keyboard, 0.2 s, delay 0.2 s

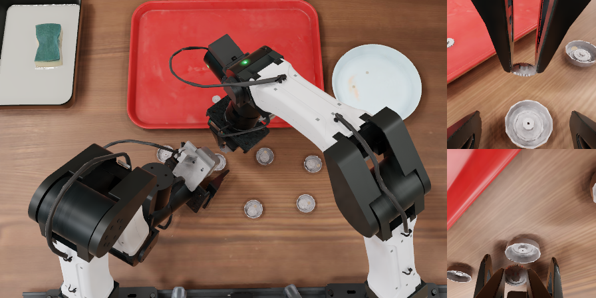R 1 858 278, -26 95 -20, 70 4 -72, 17. L -25 893 250, 63 45 64, 71 0 -70, 65. Camera 913, 0 95 30, 100 0 0

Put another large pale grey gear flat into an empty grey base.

R> a1 f1 x5 L> x34
